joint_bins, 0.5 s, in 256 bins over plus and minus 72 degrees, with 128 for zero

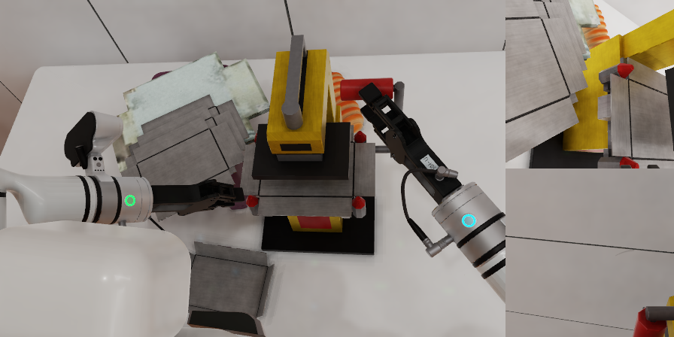R joints -6 73 -136 -95 35 -51 92, 368 -182 338, 78 61 16, 20 0 -98, 43. L joints -43 -72 -39 -128 -39 45 75, 307 14 210, 37 -59 -71, 3 -76 65, 17. Camera -1 -197 859, 46 24 -85, 12 -97 -21

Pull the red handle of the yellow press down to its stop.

132 131 129 127 130 133 127 181 112 134 134 136 112 124 132 69
